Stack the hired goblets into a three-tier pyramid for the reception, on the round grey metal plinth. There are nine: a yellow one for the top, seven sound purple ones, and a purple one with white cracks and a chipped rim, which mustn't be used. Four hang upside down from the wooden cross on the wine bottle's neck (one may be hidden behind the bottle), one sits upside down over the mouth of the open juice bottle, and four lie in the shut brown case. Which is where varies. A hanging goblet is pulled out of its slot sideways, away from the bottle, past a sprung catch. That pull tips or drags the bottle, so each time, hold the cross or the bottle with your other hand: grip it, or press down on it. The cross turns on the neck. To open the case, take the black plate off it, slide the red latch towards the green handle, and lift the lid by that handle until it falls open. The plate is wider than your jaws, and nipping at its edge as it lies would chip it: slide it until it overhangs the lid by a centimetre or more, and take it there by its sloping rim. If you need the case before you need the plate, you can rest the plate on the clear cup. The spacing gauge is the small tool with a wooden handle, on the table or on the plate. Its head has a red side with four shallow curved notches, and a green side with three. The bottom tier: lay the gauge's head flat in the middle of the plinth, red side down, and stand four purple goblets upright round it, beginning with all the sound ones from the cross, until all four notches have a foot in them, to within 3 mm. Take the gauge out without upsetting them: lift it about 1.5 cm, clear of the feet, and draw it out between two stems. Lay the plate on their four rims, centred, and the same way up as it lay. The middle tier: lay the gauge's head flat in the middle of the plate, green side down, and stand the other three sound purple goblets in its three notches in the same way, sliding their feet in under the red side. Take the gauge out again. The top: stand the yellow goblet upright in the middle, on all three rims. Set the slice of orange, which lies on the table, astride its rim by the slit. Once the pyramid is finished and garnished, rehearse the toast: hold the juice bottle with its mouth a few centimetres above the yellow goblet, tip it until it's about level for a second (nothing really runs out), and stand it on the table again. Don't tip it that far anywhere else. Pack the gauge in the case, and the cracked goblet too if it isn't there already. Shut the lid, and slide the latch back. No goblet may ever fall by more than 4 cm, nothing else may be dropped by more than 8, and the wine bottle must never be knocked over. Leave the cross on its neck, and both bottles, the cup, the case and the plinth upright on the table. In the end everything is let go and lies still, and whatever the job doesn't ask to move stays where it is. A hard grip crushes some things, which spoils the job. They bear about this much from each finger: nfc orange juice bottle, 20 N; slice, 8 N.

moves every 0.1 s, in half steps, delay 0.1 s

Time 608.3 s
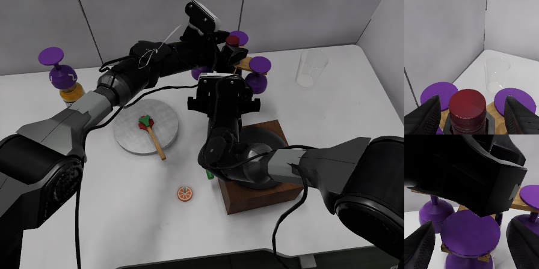C559 R512629363505524597600499495062 L520619378577533554558500418055

R494502503 L496500504
R496500504 L496500504500498502467
R496500502 L498500502500498502467
L498498500500500502480
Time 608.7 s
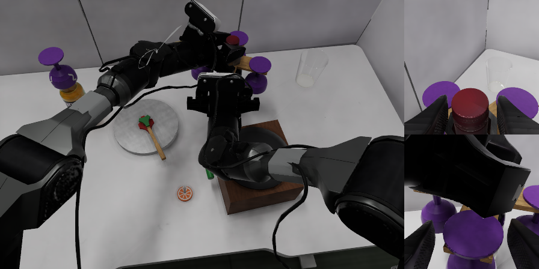C559 R512630363504524597600499496062 L519620378576534555559500419042

L500498500500500500492
L500498500500500500492
L500498500500500500492
hold
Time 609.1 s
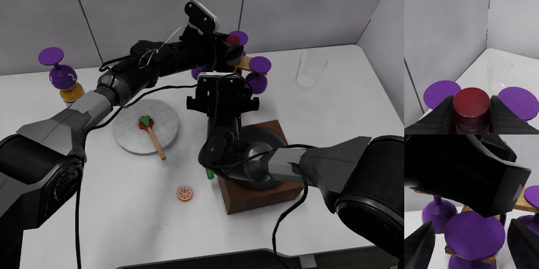C559 R511630363503524597600500496062 L519620379576534555559500419030

hold
hold
hold
R500500500500500498477
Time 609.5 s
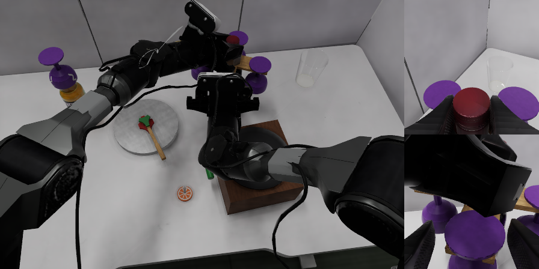C559 R511630363503524597600500496062 L519620379576534555559500419030

R500500500500500498477
R500500500500500500488
R500500500500500500490
R500500500500500500490
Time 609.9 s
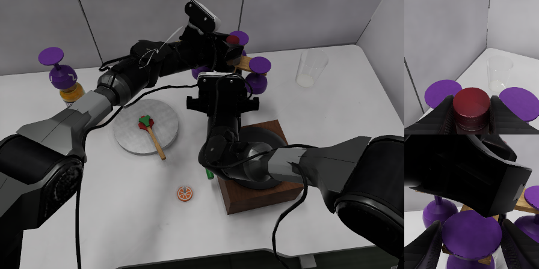C559 R511630363504524597600500496049 L519620379576534555559500419030

R500500500500500498490
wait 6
R499500490 L500498500
R496500482 L498498502
R496500476
R495500471 L498498502
R495500465 L496500504
R491500461498500502490 L496500504
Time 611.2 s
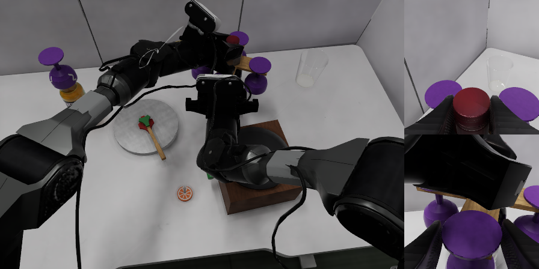C559 R511629362504523597600499496049 L519620379576535555559500419030

R491500465 L498500504
R491498469 L498498502
R498496474
R502496476
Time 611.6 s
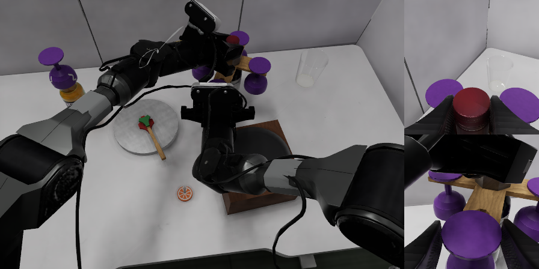C559 R508630357503524597600499497049 L519620379576535555559500419030

R504496476
R504496476
R506494480
R509494487
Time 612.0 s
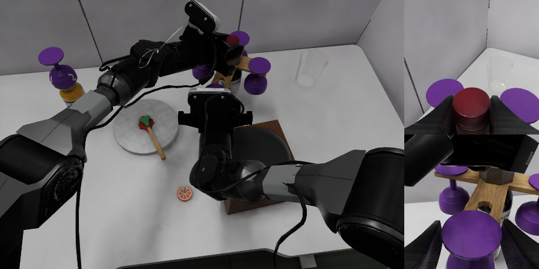C559 R507630354502524597600499498049 L519620379576535555559500419030

R511494491
R513494493
R513494493
R512494495
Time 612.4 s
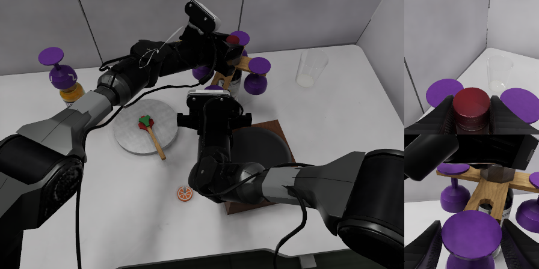C559 R507630353502525597600499498049 L519620379576535555559500419030

R510494497
R506494499
R504496498
hold
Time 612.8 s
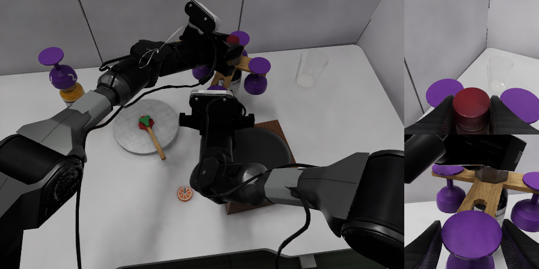C559 R508629353504524597600499496049 L519620379576535555559500419030

hold
hold
hold
L500500500500500500526
L500500500500500500526
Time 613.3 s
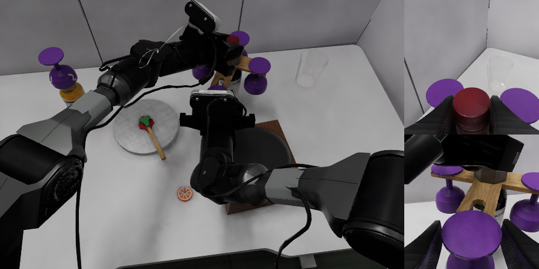C559 R508629353504524597600499496049 L519620379576534555559500419034

L500502500500500500517
L500504500
L500506500
L498506500
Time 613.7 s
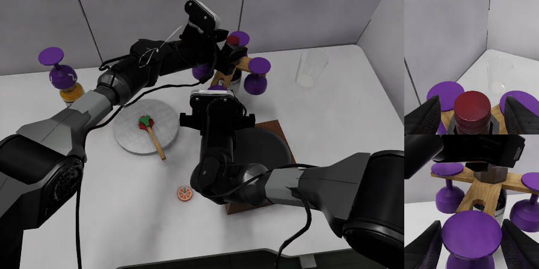C559 R508629353504524597600499496049 L519619379576534556559500419055

L498506500
L500504500
L500504498
L477496484
L457486468
L447474463492488499515
L447462465484476499515
L452462474479464492508
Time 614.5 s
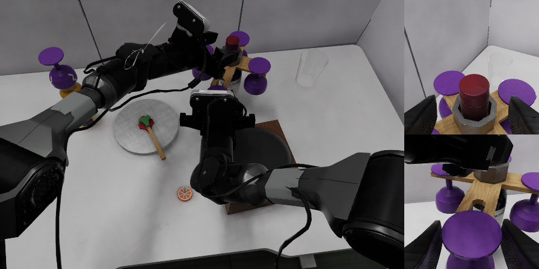C559 R508629353504524597600499496049 L514618375575535556560499420062

L458468478479460490500
L462476480479458486500
L462480480480458482500
L460480478484458478500
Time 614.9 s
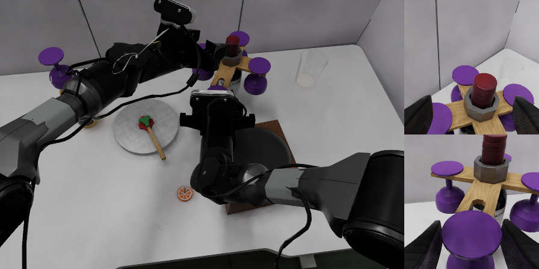C559 R508629353504524597600499496049 L506611372564539566575488435070

L460480478486460477500
L458480476488460475500
L458480474489460471500
L456482472491462467500
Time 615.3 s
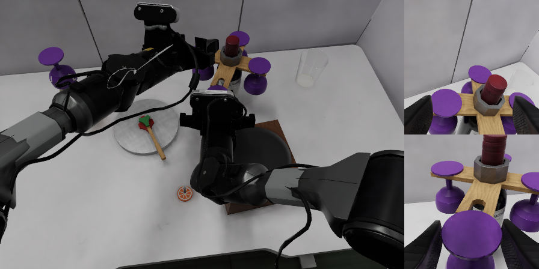C559 R508629353504524597600499496049 L499608368551538578586472458070

L457484470493462465500
L457484468497466464500
L457484468499468464500
R488492505503498516490 L457484466501470462500
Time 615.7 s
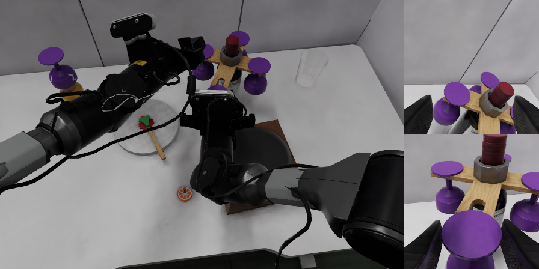C559 R508629353504524597600499496049 L492605363540534585586453479070

R477484508505496533490 L457486464503470462500
R467476509504494545490 L457486462506474460500
R459472510504490549490 L457488462508476459500
R455470510503488551490 L457488460510480457500
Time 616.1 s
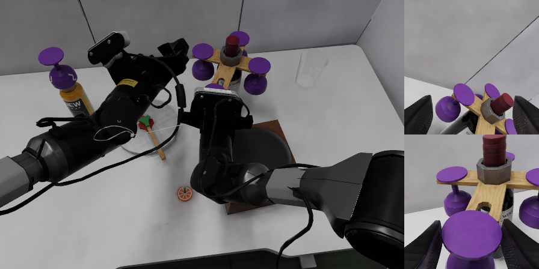C559 R506627353500523597599516497049 L484604357531526591576436493070

R455470510503488553490 L460490458510482455500
R457468510501490552490 L460490456510486453500
R459468510499490552490 L460490456512488453500
R459466508499490550490 L458492456514490453500
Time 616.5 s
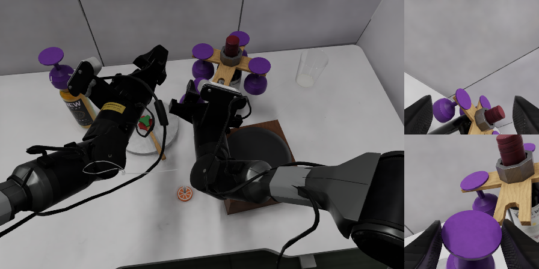C559 R500624354490520597590543501049 L476604351525516595558419499070

R461468509499488550490 L458492454514492453500
R461468507497488550490 L458492454514494453500
R461466507495488550490 L458492452514496451500
R461466505493488550490 L458492454514498453500
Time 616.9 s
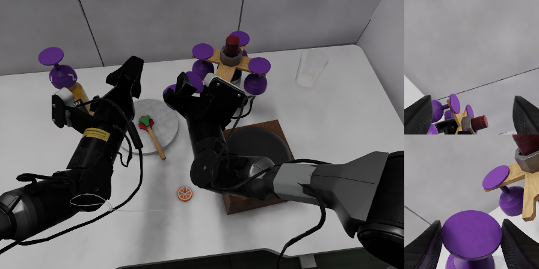C559 R495620354481517597575566503049 L468604344521505598535406497070

R461466505493488550490 L456492454514500455500
R462466503491488549490 L473490469511502471500
R462466501491486549490 L488490483509502485500
R464466501490486547490 L499490492506502497500
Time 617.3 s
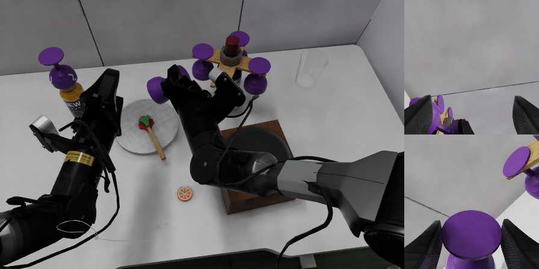C559 R490616354473515595556582503049 L462604338519496598514401494070

R466466501488486547490 L501494494
R466464499488486547490 L502496496
R466464497486486547490 L502496496
R476474500491490531490 L502496496
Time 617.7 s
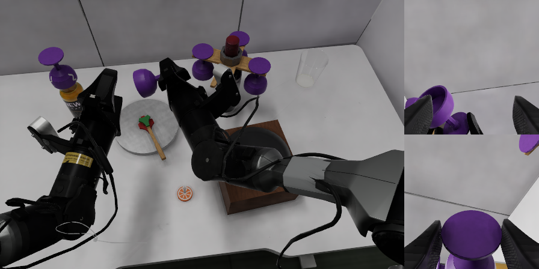C559 R485612353463513592529596499049 L462603337520494598512401492070

R478476500491492527490
R480476500492492525490
R480476498489492527490
R484480501492492519490
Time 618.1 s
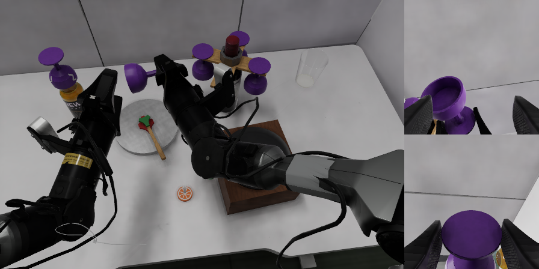C559 R482609353459512590515599494049 L462602337520493598513401491070

R486480501492492517490
R486480501492492517490
R484478499492492521490
R484478499492494521490
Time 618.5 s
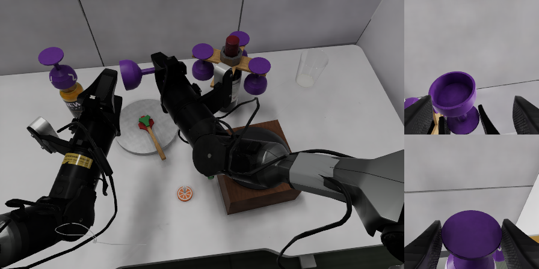C559 R480608352454512588502599488049 L462602337520493598513401491070

R488480501495494514490
R492484503499496508490
R496488504
R498488504
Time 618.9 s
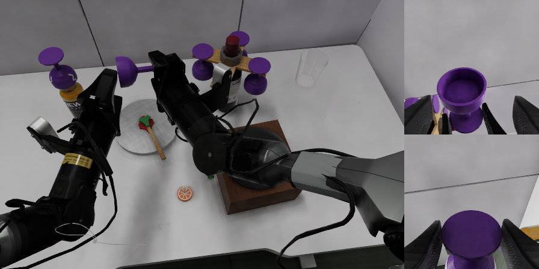C559 R478606351452511587495599485049 L462602337520493598513401491070

R497490506
R499492506
R498492504
R498496502
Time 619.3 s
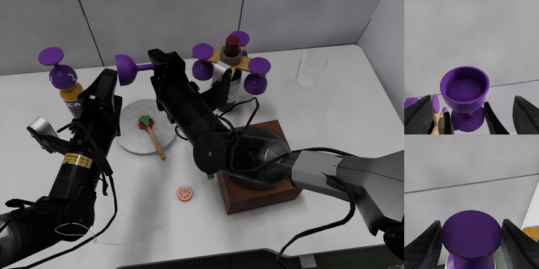C559 R478605352451510587494599485049 L462602337520493598513401491070

hold
hold
hold
hold
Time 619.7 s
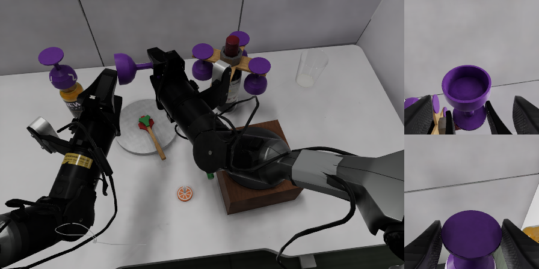C559 R478605352451510587494599486049 L462602337520493598513401491070

L501502516
L503502530500500498500
L505502529
L509504531
L509504531
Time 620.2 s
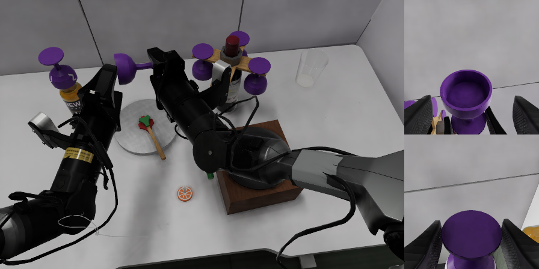C559 R478605352451510587494599486049 L462602340520492598512401490070

L507504533500498500500
L508506525
L506508523
L504506522
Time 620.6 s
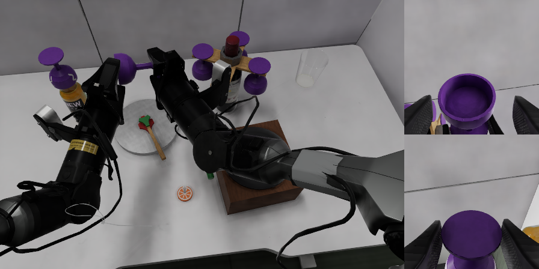C559 R478605352451510587494599486049 L463602343519492598512401490070

L504504524
L508504527
L508506523
L507506517
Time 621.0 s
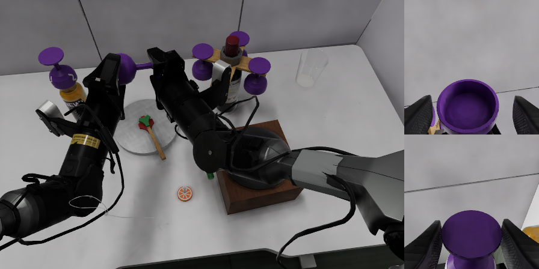C559 R478605352451510587494599486049 L463602346518491598511401489070

L505508511
L505506509
L505508509
L505508509
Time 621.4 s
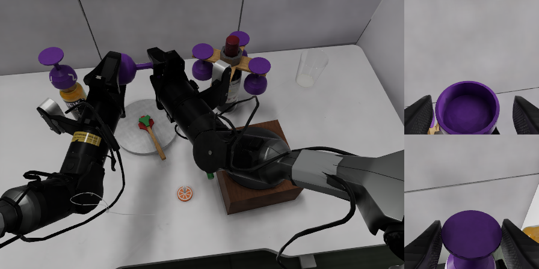C559 R478605352451510587494599486049 L463602347519491598511401489070

L503506506
L502504504500500498475
L502502502500500498475
L500500500500500498486
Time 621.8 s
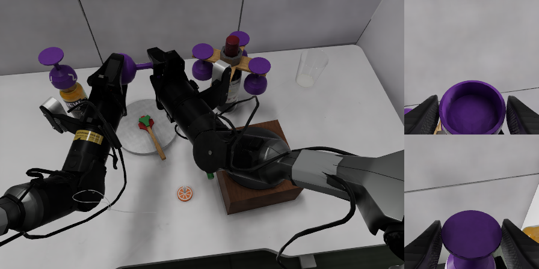C559 R478605352451510587494599486049 L463603348519492598511401490057

L500498500500500500490
L500498500500500500490
L500498500500500500490
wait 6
R500498500500500500514
R500498500500500500514
